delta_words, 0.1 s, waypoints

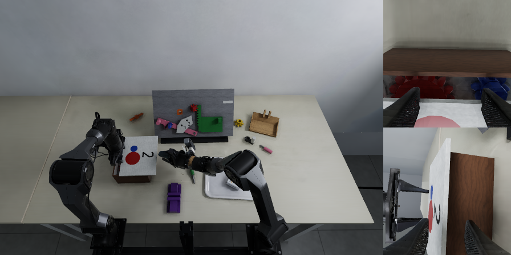R -134 931 479, -90 25 35, 27 96 0, 39. L -325 925 484, 0 100 0, -3 0 100, 64. Camera 1030, -1 83 56, 100 1 0

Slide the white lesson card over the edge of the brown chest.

R left 15 away 5 tipaway 0 close 1 L left 10 up 10 tipaway 1 close 1
